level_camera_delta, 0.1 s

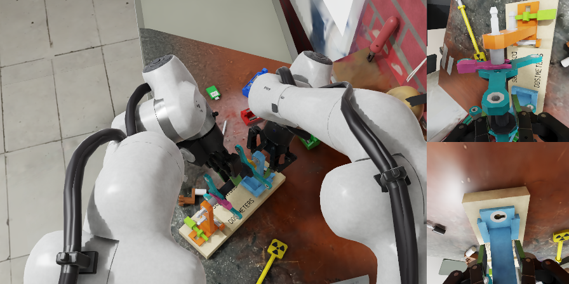R 120 1126 598, -31 90 -31, 72 1 -69, 45. L 42 1039 525, 44 84 -31, -65 54 54, 35. Camera 1208, 0 86 51, 100 0 0

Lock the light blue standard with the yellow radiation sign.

R513468512499499500499 L485474508500500500501
